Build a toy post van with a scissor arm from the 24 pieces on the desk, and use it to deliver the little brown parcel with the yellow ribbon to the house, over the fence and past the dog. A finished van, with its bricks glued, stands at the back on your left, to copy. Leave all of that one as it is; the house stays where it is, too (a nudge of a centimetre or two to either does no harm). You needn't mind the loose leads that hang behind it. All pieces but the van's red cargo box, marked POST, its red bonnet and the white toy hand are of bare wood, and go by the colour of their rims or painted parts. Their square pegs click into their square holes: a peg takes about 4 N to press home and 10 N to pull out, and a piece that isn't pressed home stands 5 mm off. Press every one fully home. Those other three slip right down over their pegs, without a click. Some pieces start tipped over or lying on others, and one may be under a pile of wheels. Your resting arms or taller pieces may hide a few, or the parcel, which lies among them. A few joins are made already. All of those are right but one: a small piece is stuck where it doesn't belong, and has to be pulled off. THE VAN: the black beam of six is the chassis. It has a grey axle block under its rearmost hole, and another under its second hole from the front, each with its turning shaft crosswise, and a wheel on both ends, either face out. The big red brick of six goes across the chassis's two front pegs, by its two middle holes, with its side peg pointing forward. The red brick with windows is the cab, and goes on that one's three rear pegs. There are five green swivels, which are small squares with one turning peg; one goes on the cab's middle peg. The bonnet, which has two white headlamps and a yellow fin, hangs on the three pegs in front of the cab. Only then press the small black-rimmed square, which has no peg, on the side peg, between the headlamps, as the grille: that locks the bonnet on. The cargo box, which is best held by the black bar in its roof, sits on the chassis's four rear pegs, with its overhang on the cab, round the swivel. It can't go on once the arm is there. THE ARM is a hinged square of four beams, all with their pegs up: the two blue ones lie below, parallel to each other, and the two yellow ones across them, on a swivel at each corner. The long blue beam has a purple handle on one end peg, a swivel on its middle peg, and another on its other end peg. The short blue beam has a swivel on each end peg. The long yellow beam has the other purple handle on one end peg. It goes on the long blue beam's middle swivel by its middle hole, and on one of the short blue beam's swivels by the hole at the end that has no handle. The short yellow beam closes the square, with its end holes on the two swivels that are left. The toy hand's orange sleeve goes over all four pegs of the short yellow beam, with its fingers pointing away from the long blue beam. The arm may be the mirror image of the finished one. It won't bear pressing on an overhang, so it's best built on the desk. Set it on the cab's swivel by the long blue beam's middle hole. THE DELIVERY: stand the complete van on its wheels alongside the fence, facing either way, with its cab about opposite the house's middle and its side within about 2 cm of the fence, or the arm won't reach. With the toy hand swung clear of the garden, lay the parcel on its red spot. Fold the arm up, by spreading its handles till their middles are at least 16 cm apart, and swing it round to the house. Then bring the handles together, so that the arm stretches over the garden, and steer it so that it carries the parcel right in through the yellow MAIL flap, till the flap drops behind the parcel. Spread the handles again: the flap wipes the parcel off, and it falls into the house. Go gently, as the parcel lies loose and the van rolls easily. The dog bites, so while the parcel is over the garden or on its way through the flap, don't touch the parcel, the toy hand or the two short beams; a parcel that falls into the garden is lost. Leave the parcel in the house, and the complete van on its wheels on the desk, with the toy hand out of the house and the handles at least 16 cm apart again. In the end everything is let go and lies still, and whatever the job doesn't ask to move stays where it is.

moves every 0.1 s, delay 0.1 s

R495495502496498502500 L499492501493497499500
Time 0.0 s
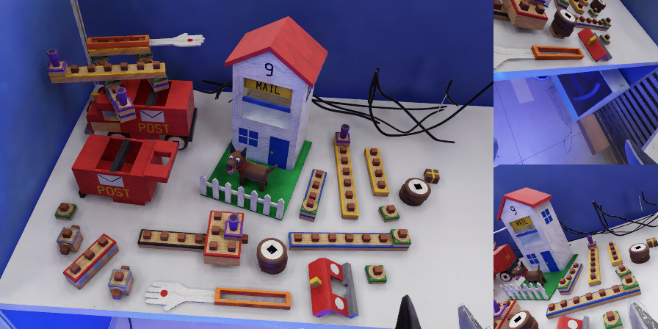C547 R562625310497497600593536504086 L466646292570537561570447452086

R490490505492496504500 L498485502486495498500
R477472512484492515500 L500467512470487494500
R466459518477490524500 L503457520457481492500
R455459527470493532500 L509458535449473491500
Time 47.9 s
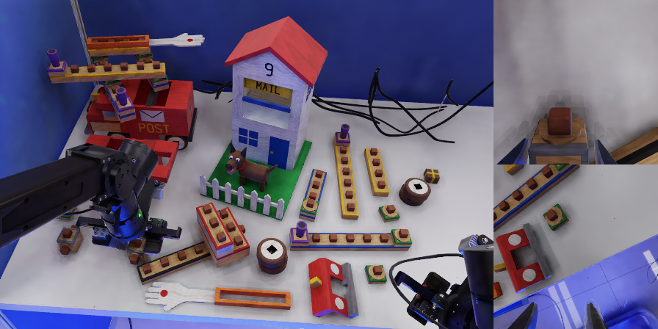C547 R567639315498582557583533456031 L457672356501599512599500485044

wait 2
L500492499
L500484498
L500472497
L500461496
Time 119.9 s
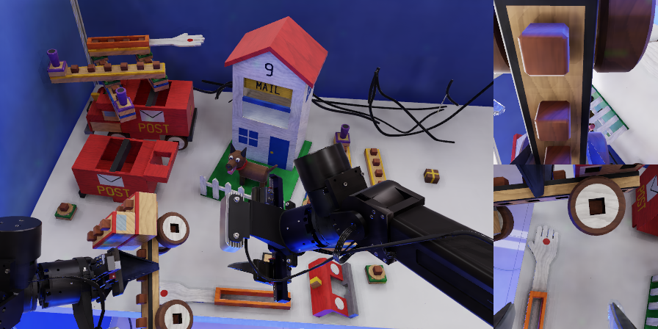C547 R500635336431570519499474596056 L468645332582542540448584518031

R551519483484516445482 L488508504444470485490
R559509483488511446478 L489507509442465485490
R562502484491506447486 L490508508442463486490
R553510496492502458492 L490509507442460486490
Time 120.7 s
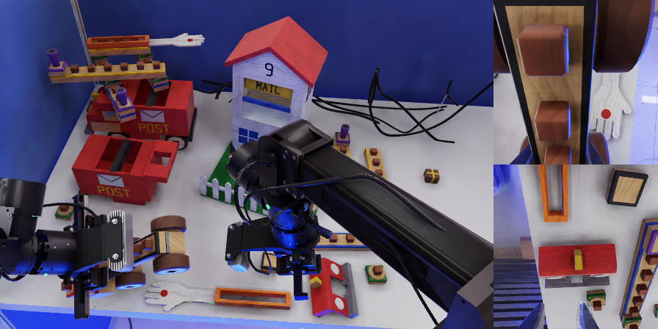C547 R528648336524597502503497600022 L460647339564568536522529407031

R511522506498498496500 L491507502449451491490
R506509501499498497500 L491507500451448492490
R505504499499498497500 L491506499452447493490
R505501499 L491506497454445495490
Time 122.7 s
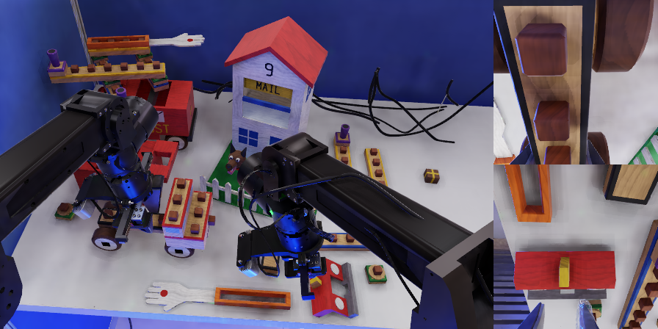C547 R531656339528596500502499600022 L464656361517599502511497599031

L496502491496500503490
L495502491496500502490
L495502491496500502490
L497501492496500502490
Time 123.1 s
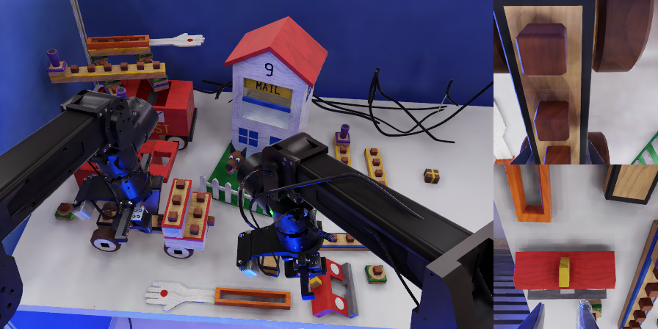C547 R531656339528596500502499600022 L464657361516599500511498599031

L498501495
L498500498
hold
hold
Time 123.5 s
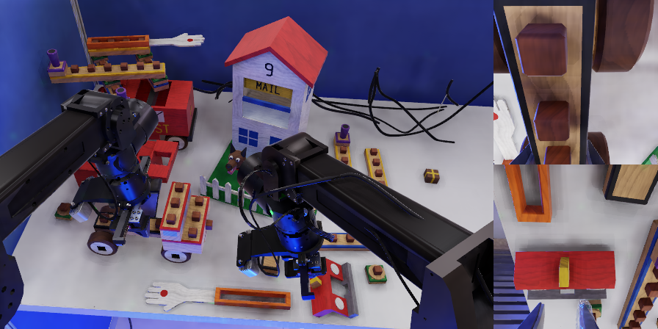C547 R531656339528596500502499600022 L463657359514599498511501599031

hold
L499506500
L499511501501501499490
L499513501
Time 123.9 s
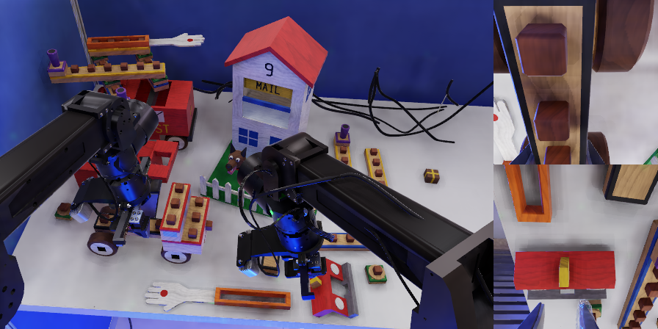C547 R531656339528596500502499600022 L463658359514599497511501599031

L500510502
L502506503
L502505502
L502505501
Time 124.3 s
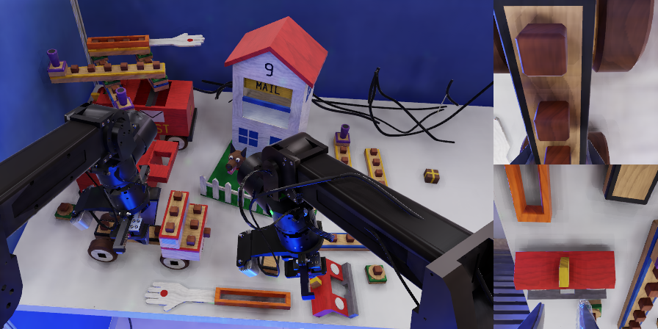C547 R531656339528596500502499600022 L462663359514599498511501599031

L501507501
L499506501
L499505501
L499505501
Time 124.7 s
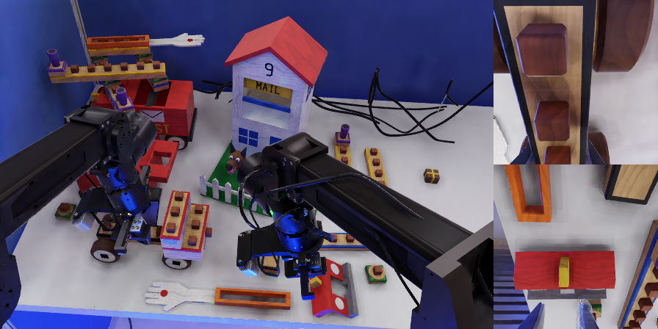C547 R531656339528596500502499600022 L463663359516599498511500599031

L499505501
L498505501
L498505501
L499505501
L499505501
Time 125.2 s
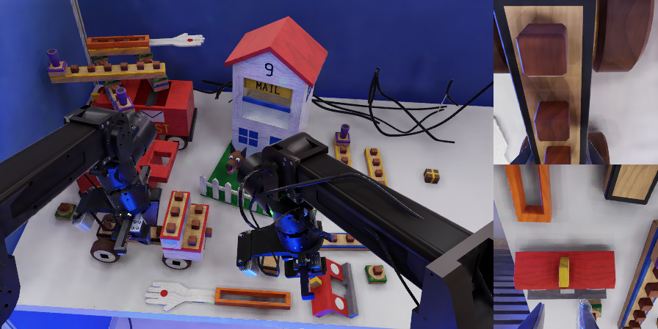C547 R531656339528596500502499600022 L463663359516599498511500599031

R502508500 L499505501
R504516500 L499505501
R507523500 L500504501
R507526502 L500504501
R506520503 L500504501
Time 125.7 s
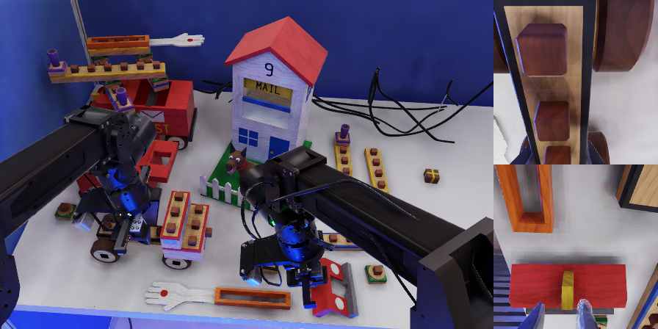C547 R533663338529596499501501600022 L463663359516599499511500599031

R503513503 L500504501
R501507502501500500479 L500505501
R500502501501500500479 L500504501
R501501501501500500491 L500504501
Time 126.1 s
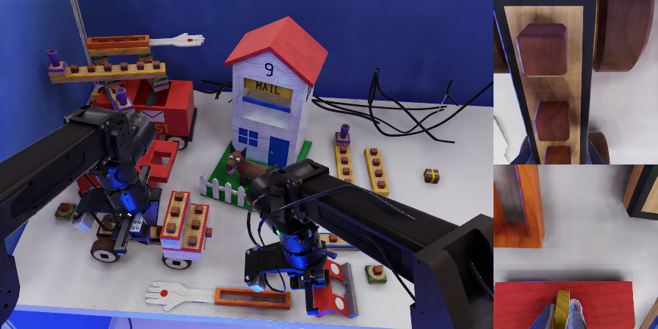C547 R535667339528596500502500600009 L463663359516599499511500599031

R500501500500500500494 L500504501
R500501500500500500494 L500504501
R500501500500500500494 L500505501
L500504501
L500504501
L500504501
L500504501
L500504501
L500504501
L500504501
L500504501
R500491499 L500504501
R500482499 L500503501
R491474504501501505494 L500504501
R482469507502503509494 L500504501
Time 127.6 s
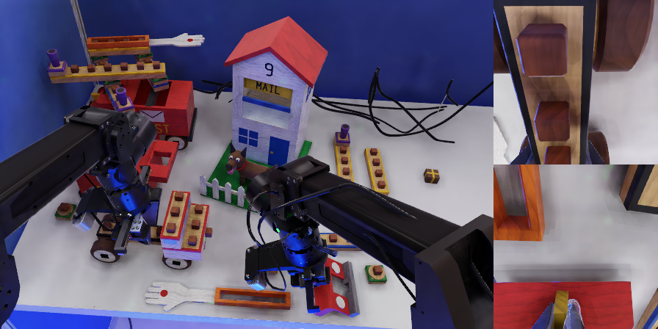C547 R535665339529596500502500600008 L463663359516599499511500599031

R460469515503505521494 L500504501
R443471521504506529494 L500504501
R432472524503505535494 L500504501
R430469523503504537494 L500504501
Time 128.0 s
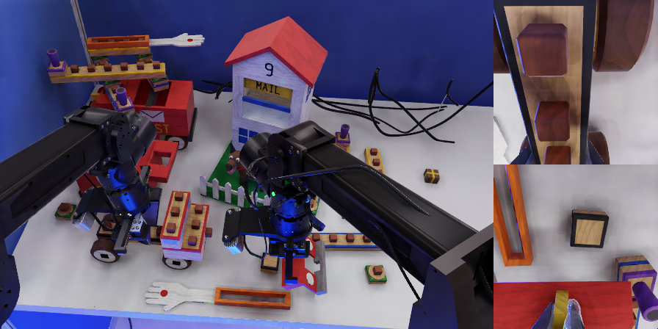C547 R520654346502600504508496600008 L463663359516599499511500599031

R431461521502502538494 L500504501
R432455520502500538494 L500504501
R442457514501498533494 L500504501
R452460508501497529494 L500503501
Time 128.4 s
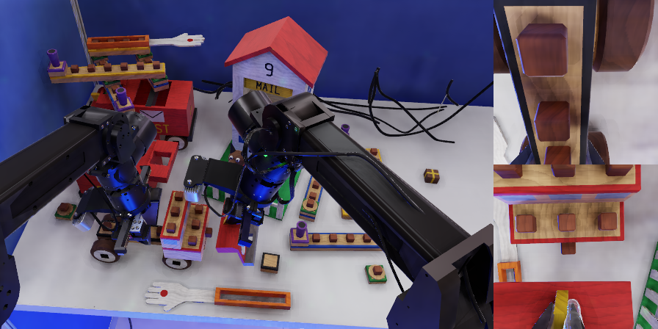C547 R496642355459591507512497599008 L463663359516599499511500599031

R470476503500498519494 L500504501
R482489502501498512494 L500504501
R491495501501499506494 L500504501
R494493500501499504494 L500504501
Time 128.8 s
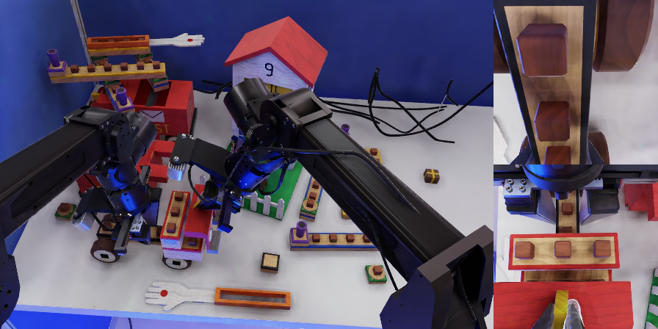C547 R487637356443582506510500599008 L463663359516599499511500599031

R495489500501499504494 L500504501
R495489499501499504494 L500504501
R495490499501500504494 L500504501
R496491499501500503494 L500504501
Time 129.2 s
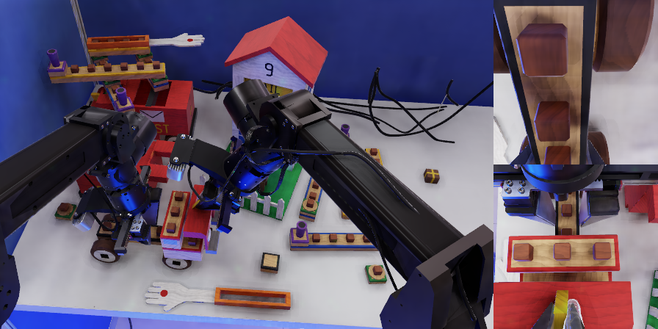C547 R486637356442581506510500599008 L463663359516599499511500599031

R497491500 L499504501
R498493500 L500504501
R499496499 L500504501
L500504501
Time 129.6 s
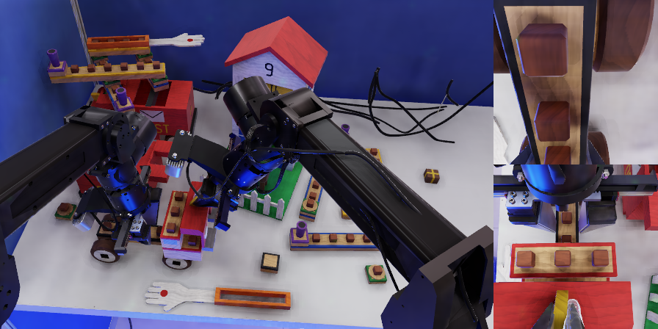C547 R485635356440580507510499599008 L463663359516599499511500599031

L499504501
L500504501
L500504501
L500504501
R500505499 L500504501
R501508499501499501494 L500504501
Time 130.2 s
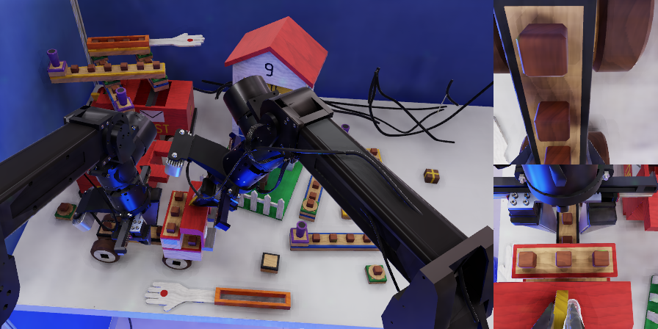C547 R485635356440580507510499599008 L463663359516599499511500599031

R500509501 L499504501
R499507503 L499504501
R499506504 L500503501
R499508504 L500504501
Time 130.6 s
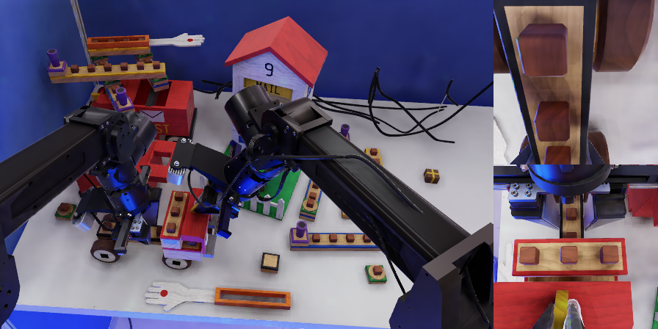C547 R485638355439579506510499600008 L463663359516599499511500599031

R499511504 L500504500
R499513504 L500503500
R499515504 L501504501
R500517504 L502504500
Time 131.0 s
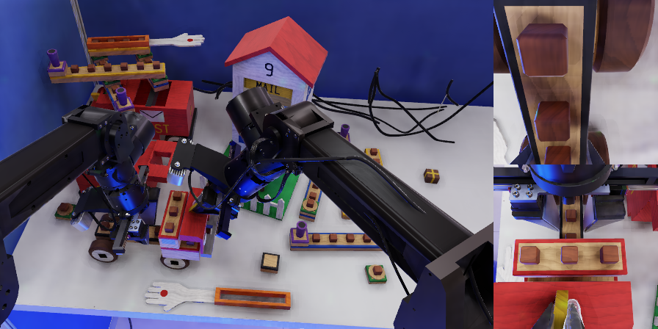C547 R485638355437578507509499600008 L462663359516599499510500599031

R501516504 L503504500
R501516504 L503504500
R501516504500501497494 L503503501
R501516504500501497494 L503504500
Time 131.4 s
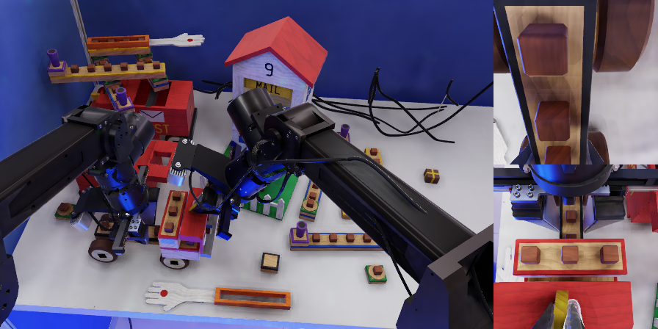C547 R485638355437577507509498600008 L462663359516599499510500599031

R501516504500501497494 L503504500
R501516504500500497494 L503504500
R501516504500500496494 L503503501
R501516504500501496494 L503503500
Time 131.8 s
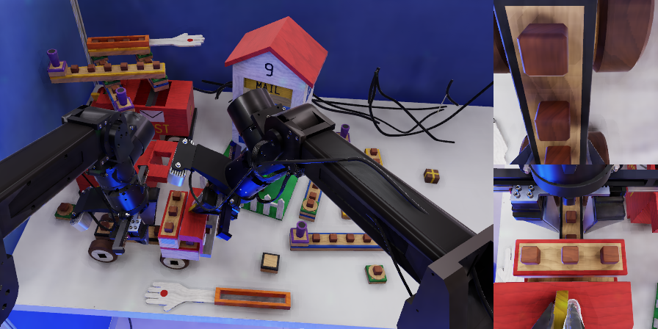C547 R485638355436577507509498600008 L462663359516599499510500599031

R501516504500501497494 L503504500
R501516504500501497494 L503504501
R501516505500501496494 L503504500
R500516507500501495494 L503503500
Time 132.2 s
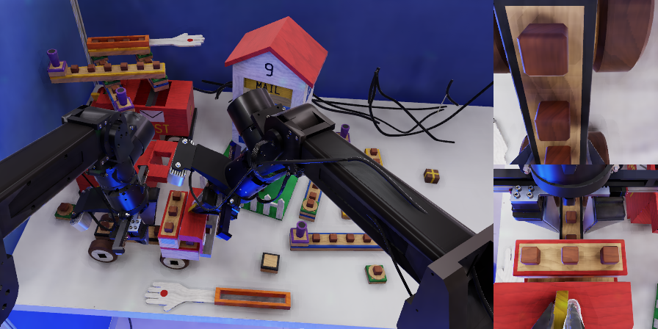C547 R485638355436577507509498600008 L462663359516599499510500599031

R500516506500501495494 L503503501
R501516505500501495494 L503504500
R502514503500500496494 L502504500
R502507503 L502504500
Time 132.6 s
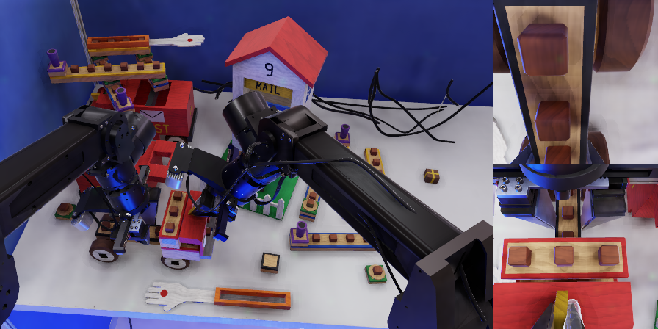C547 R484641356439579507510499600008 L462663359516599499511500599031

R501504503 L501504500
R501504503 L501504501
R501503503 L501504500
R501502502 L501503500
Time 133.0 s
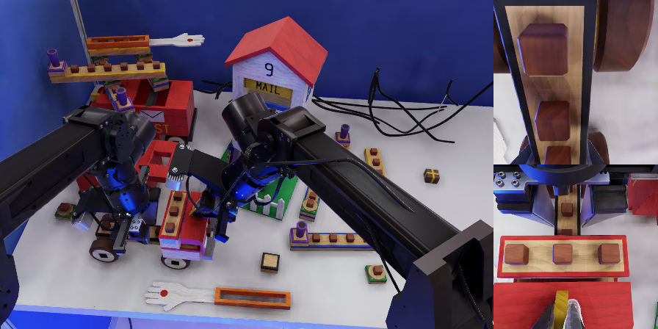C547 R484642356440580507510498600008 L462663359516599499511499599031

L501504500
L501504500
L501503501
R500503500 L502503500
R500506499499500501494 L501504500
R500508499 L501504500
R499507500 L501504500
